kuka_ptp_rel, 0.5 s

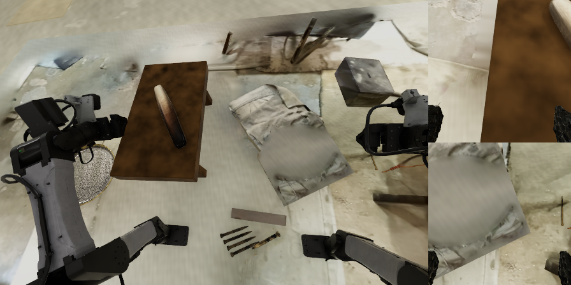R joints -13 78 99 -85 -6 -11, 276 -350 308, 45 2 -89, 0 -100 -2, 94. L joints 28 75 88 -58 19 15, 329 426 325, 74 3 -67, 7 -100 3, 88. Camera 47 15 765, 43 14 -89, 6 -99 -13

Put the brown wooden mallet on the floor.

L: PTP_REL {A1 -31.31, A2 15.01, A3 22.94, A4 -17.17, A5 -24.46, A6 -31.50}
L: GRIP(85.2)
